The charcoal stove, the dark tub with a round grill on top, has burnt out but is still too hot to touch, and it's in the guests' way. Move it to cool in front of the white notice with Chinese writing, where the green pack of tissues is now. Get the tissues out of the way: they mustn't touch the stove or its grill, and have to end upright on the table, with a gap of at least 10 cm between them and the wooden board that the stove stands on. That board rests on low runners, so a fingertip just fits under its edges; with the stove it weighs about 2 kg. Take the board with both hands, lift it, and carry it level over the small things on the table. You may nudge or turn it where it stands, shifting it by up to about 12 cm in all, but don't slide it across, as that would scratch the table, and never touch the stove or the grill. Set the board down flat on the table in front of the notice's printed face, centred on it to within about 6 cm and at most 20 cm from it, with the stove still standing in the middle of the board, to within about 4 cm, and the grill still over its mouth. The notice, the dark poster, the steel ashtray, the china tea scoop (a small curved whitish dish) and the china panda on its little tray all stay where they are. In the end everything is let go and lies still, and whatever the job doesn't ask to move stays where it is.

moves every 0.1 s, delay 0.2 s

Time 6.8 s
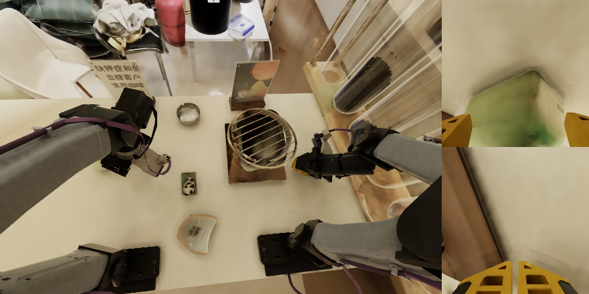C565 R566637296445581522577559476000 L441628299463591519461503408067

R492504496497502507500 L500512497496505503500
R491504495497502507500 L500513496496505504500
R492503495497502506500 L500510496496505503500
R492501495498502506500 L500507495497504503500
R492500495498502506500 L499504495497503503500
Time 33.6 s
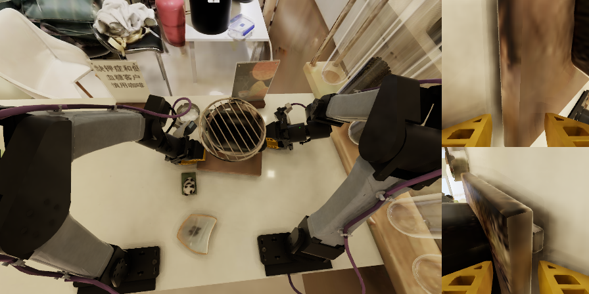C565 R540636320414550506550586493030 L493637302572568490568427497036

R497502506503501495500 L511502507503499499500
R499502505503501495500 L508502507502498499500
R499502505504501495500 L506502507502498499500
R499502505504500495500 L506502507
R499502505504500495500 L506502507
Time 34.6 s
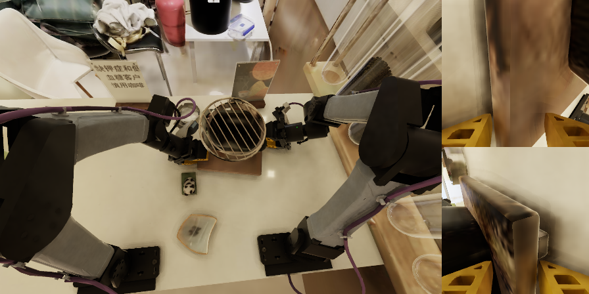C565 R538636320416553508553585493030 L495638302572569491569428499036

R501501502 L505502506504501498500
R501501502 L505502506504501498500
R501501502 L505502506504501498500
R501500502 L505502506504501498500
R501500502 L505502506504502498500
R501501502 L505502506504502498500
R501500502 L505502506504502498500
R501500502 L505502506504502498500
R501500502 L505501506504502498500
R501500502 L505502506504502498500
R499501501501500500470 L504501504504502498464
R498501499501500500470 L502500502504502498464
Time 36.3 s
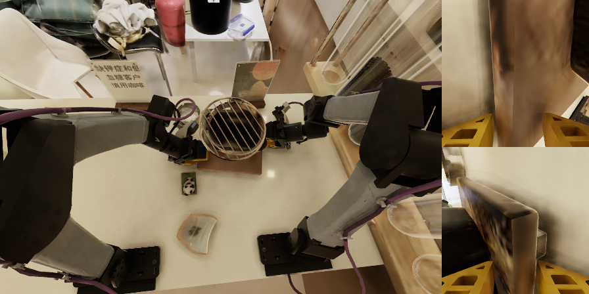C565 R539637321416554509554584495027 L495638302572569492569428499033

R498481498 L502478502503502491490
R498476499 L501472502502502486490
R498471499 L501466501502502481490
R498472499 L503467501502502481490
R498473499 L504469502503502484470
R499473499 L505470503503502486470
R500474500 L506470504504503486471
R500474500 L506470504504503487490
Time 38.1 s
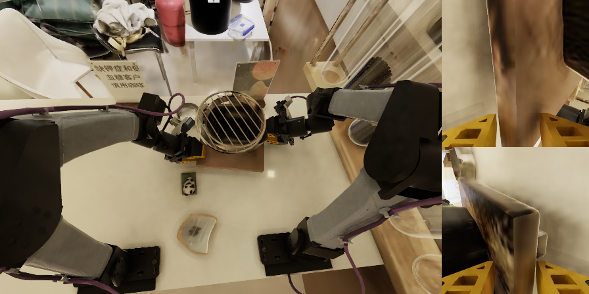C565 R538630321418556508556583494026 L494631302580559491559420499028

R498500499 L505495502501501497490
R498501499 L504496502
R498501499 L503496502
R498501499 L503496503
R498501499 L503496502
R498501499 L503496502
R498501499 L503496502
R498501499 L503497502
R498501499 L502497502
R498501499 L502497501
R497502498 L502497501
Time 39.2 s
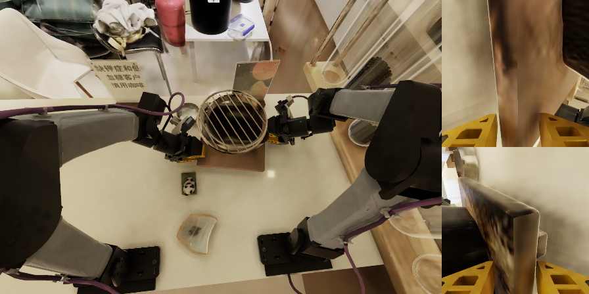C565 R539629321417555509555583495026 L494631302581558492559419498027

R498502498 L503497500
R498502498 L503498500
R498502498 L502498500
R498502498 L503498500
R498502498 L503498500
R498502498 L502498500
R498502498 L502498500
R497487498 L502483500
R497472498 L501469499
R489460497499499500490 L494457496500499498490
R483450497 L488449493500498497490
R470454496501496498490 L477456487499497496490
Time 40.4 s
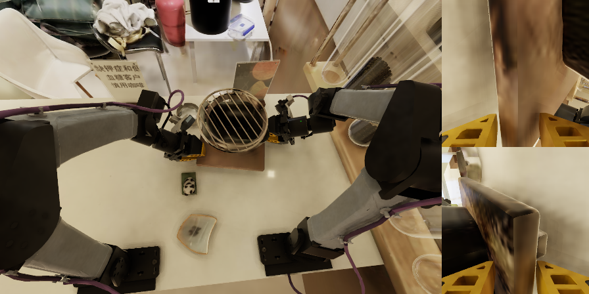C565 R538627321416553509553585494026 L493627303580560492560420499027

R461463495501495497490 L469467482497497496490
R456478493501495496490 L465481476495497496490
R453487494502495496490 L464490474494498496490
R468491496503497496490 L477494479495500496490
R468492497504496496490 L478496477495499495490
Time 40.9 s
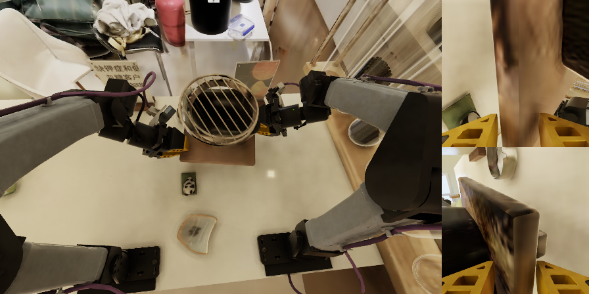C565 R524616321414552505551586497026 L480615300580560498560420502027

R465493498506495496490 L476497475495498495490
R470492499507496496490 L481497476496499495490
R465492499508495496490 L480497472495498495490
R462492498508494496490 L478497470495497494490
R468493499508495496490 L484498471494498493490
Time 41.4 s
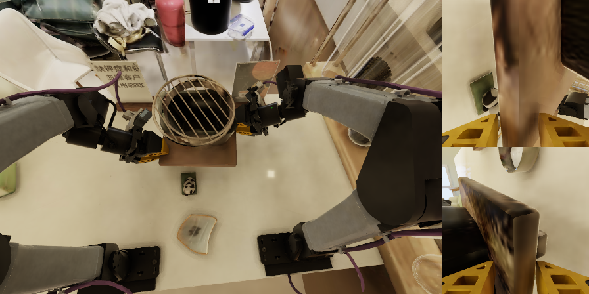C565 R512616320414551500551586498026 L469614297580560502560420506026

R464493500509494496490 L483498468494498493490
R461493501509493497490 L482498468493496492490
R466494503509494497490 L487498471494497492490
R460494503509492497490 L486497468493496492490
R456495505509490498490 L484496468492495491490
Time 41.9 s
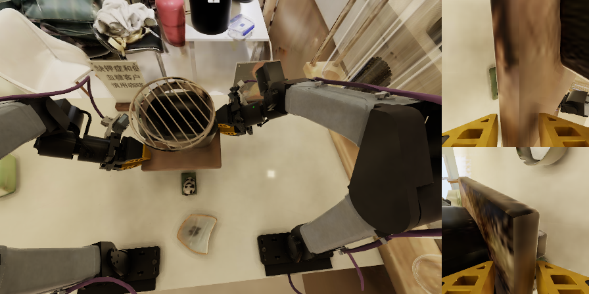C565 R499615318414551495551586502026 L457614292580559508558419509026

R461496505509491498490 L489497469491495491490
R457497504508490498490 L489496467491494490490
R456498503508490498490 L490496466491494489490
R461497503508491498490 L494495467491495489490
R458498501507490498490 L494494465490494488490
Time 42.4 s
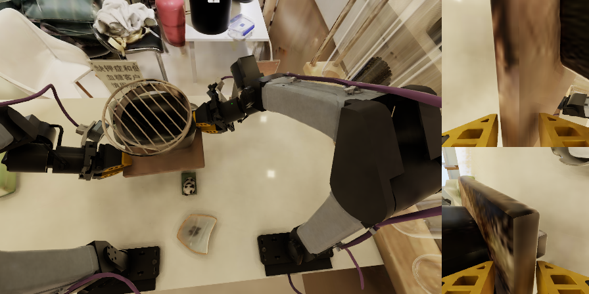C565 R485615318415551487550586509026 L447614289579559517558419513026

R457498500507489498490 L494494465490493487490
R461498501507490497490 L499494467490494487490
R459499499506489497490 L499494466490493486490
R459500497505489496490 L500494465490493484490
R464500497505490496490 L504494467489494484490
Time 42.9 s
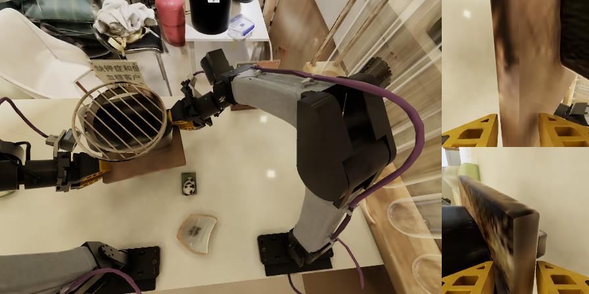C565 R470615319416550477547587517026 L435614285575560529557420517026

R461502495505489496490 L504494466490493483490
R461503495504489495490 L504495466490493482490
R467503496504490495490 L509495470490495482490
R467510494504490494490 L509501470491495481490
R468516493503490493490 L510507470491494479490
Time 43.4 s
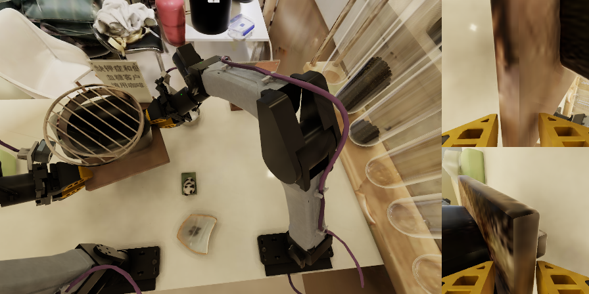C565 R454615319420548465542587525026 L424614280568561541556421525026

R473516494504491493490 L514507473492496479490
R477527494504492494490 L517519475493498480490
R484535495505494494490 L522527478493499479490
R491528498506496494490 L525521482494501480490
R494531498507497495490 L527524484495502480490
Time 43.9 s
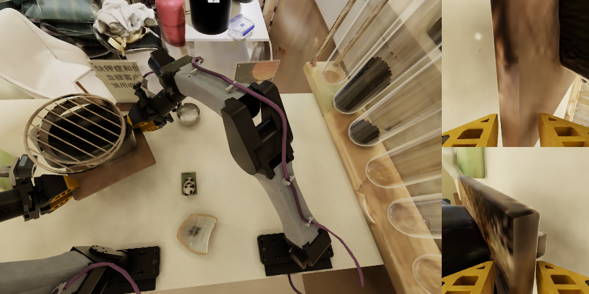C565 R444622317424548456540588526026 L418620276564561547552421532026

R496528499509498496490 L529522485496503482490
R496528501510498497490 L530522487497502482490
R496527501509498497490 L529520486496502482490
R495523501509498497490 L529516487496502483490
R496518499508498497490 L527513487497502485490
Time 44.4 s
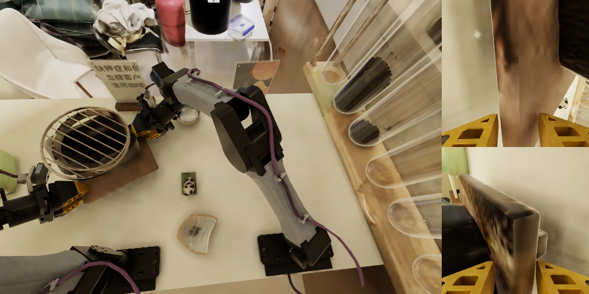C565 R443633316426549454542587525026 L418631275565560546550420533026

R498515498508498496490 L526511488497502486490
R499513497507498496490 L525510488497502487490
R499512497506498495490 L525509488497502487490
R501511496505498495490 L523508487497502488490
R502509496505498494490 L521509486497502489490
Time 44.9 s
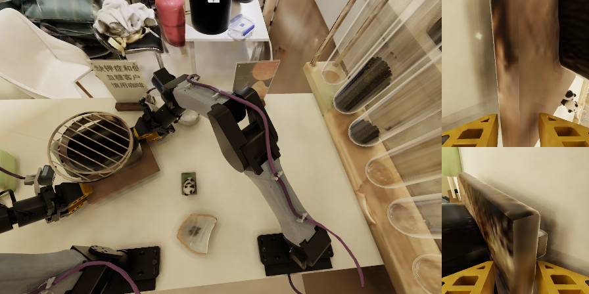C565 R443636317426549454541587526026 L417634276565560547551420531026

R503509495504499493490 L519509486498502490490
R503509495503499493490 L518510485498501491490
R504509495503499493490 L518509485497501490490
R504509495503499493490 L519509485497501490490
R504509495503499493490 L519509486496501490490
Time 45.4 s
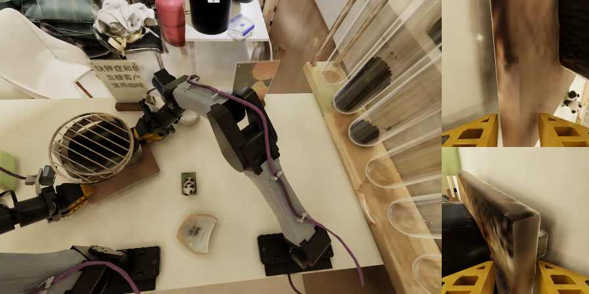C565 R443636316426549454541587527026 L417635276565560548552420530026

R504509495503499493490 L519509486496501490490
R504509495503499492490 L519509486496501490490
R504509496503499493490 L519509486496501490490
R504508496503499493490 L519508487496502490490
R503508497503500493490 L517505488496503492490
R502508498503500494490 L516503490495503493490
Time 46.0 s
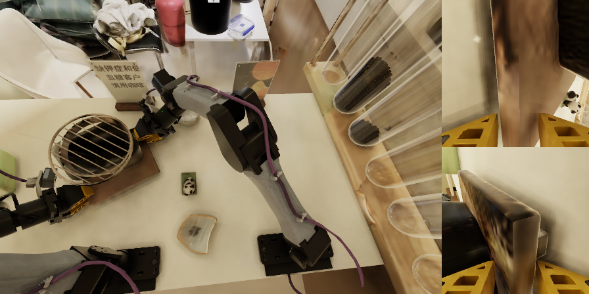C565 R443637316427549453541587528026 L417637275565557550549418529026

R502508499503501494490 L516503490495504494490
R502508499503501494490 L515503490495504494490
R502508499503501494490 L515503491495504494490
R502508499503501494490 L514503490494503494490
R502507499503501494490 L514503490494503494490
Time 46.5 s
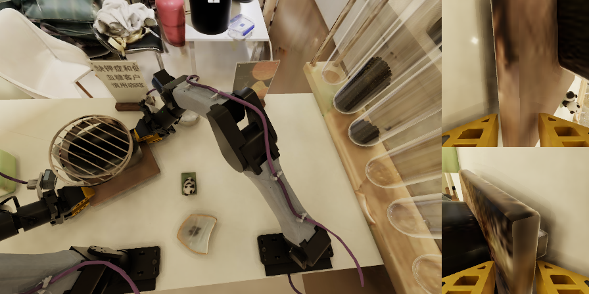C565 R443637316427550453541587527026 L417636275565556551549418529026

R502507499503501494490 L514503490494503494490
R502507499503501494490 L514503490494503494490
R502507499503501494490 L514503490494503494490
R502507499503501494490 L514503490494504494490
R502507499503501494490 L514503490494503494490
R502507499503501494490 L514503490494503494490
R502508499503501494514 L514503490494504494514
R502508499503501494506 L514503490494504494510
R502507499503501494505 L514503490494504494509
R503510503500502496500 L513507489493505497500
R502508504 L513507489492505497500
R501507504 L513507489492505496500
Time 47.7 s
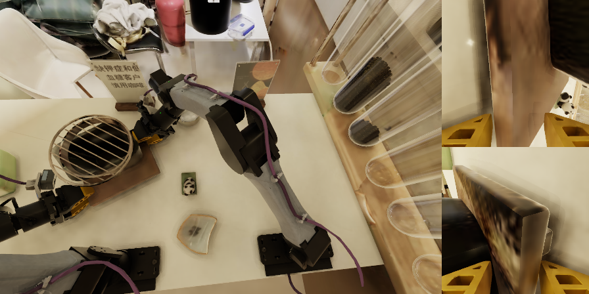C565 R443637314430554454544584531031 L418635275566554553546416528035

R501507504 L513507489492505496500
R501505505 L508507494488505503500
R500503505 L503506498483505510500
R504503508 L498506496483504510500
R507503510 L493505493485503508500
R512502513500501500500 L487501489489500504500
R517501517501500501500 L482499485491500504500
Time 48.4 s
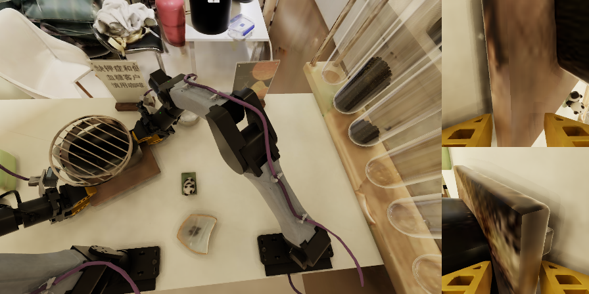C565 R444637314430555454545584531031 L418636275564562546553421533035

R518496522508497505500 L478497483491501504500
R517491526514493510500 L476495480491501503500
R518477530519491514500 L485493476489503499500
R518467531521490516500 L494492473487504496500
R515466530519492516500 L500492475486505495500
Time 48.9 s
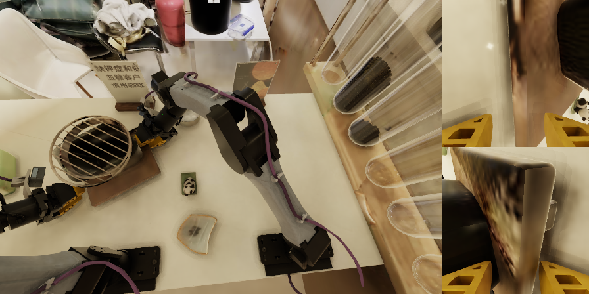C565 R448635311435556449543583535031 L409635275557564551557424531035

R516466526516494514500 L504491477486505494500
R517466522514496513500 L507491478486505494500
R516463522513498512500 L506491478486504494500
R515460524513499513500 L506492479486504494500
R514463523512500512500 L506492480486504494500
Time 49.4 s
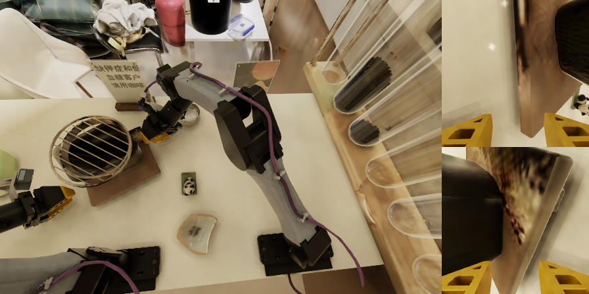C565 R452630313436556448532582548031 L406632273557565551558425531035

R514470522510500510500 L507493481486504494500
R513475521509501509500 L507494480486503494500
R513477521509501509500 L507494480486503495500
R512474522509501509500 L506494481486503495500
R512473522510501509500 L506493481487504495500
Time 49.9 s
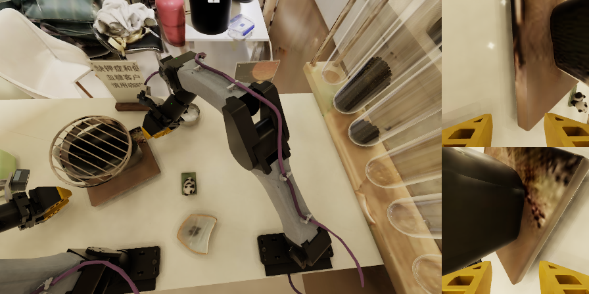C565 R455624313435556448528581552031 L405631272558564550557424531035

R510475522509502509500 L506494482487504495500
R508476523509502509500 L507495482487503495500
R507477523509503509500 L508496482486503495500
R507479524508503509500 L508496482486503495500
R506480524508503509500 L507496482486503495500
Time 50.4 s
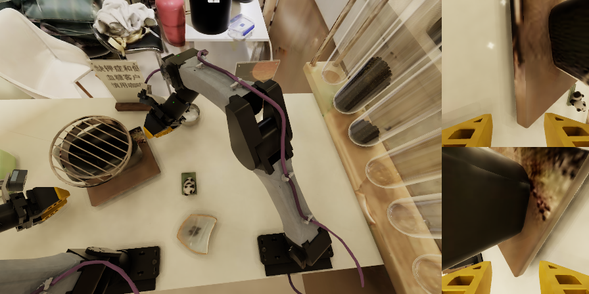C565 R456622312436556447526580554031 L405630272558564550557424531035

R506480524508503508500 L507497483487503495500
R505482522508503507500 L507498485489502496500
R500485515507502506500 L507499488491502497500
R496490508505500505500 L505500492494502498500
R494496504504499504500 L502500495497501500500
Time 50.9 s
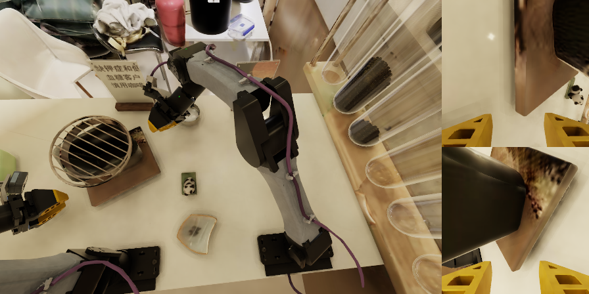C565 R459618318432555452525579556031 L406630268561566543555425537035

R495501502
R497504500
R498505500
R500505499 L499499502
R500505499 L499499502
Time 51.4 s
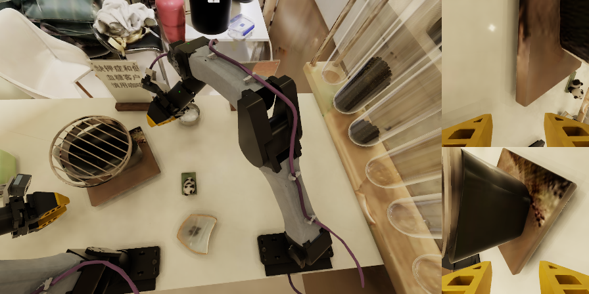C565 R458616319430554454521578559031 L407630267562567540555426539035

R501505499
R501505498
R501505498
R501505499
R501505498
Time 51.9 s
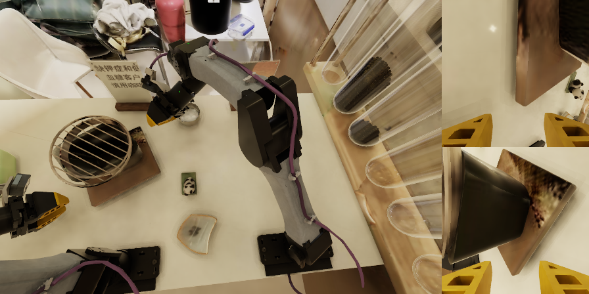C565 R458616319430554454521578560031 L407629267562568540555426539035

R501505498
R501504499
R500503499
R500502500
hold
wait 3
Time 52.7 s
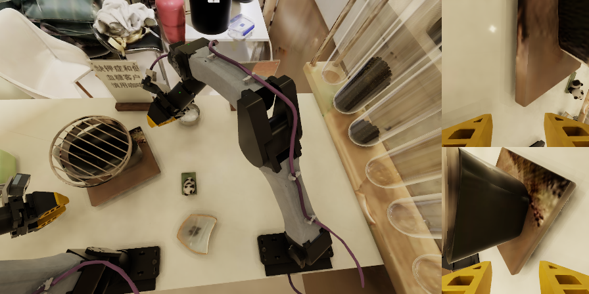C565 R458616319430554454521578559031 L407629267562567541555426539035

hold
hold
hold
hold
hold
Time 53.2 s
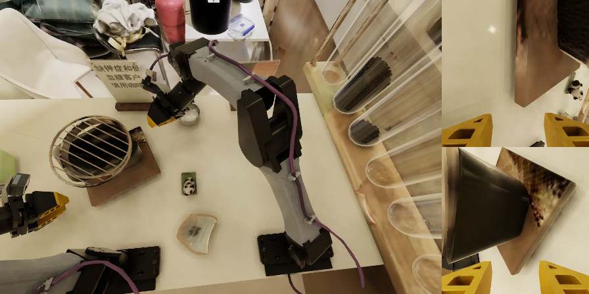C565 R458616319430554454521578559031 L407629267562567541555426539035

done
